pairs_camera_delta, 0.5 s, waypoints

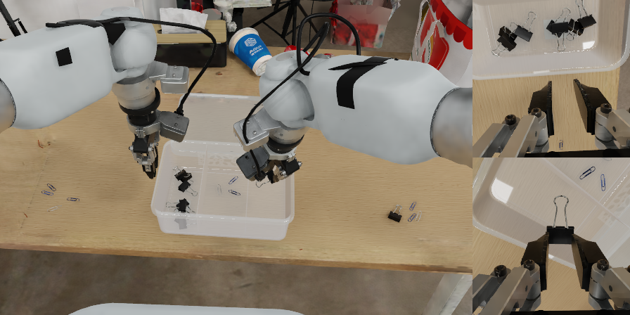R 72 32 955, -1 42 91, -52 -78 35, 24. L -162 24 964, -1 66 76, -7 75 -65, 20. Camera 865, 1 -66 -75

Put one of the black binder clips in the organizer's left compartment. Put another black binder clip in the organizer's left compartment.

R: position x=-164 y=-8 z=+18 rotation rx=+8.5 ry=-13.0 rz=-18.5 grip=-24 | L: position x=-159 y=+19 z=+43 rotation rx=+0.0 ry=+0.0 rz=-0.1 grip=-1
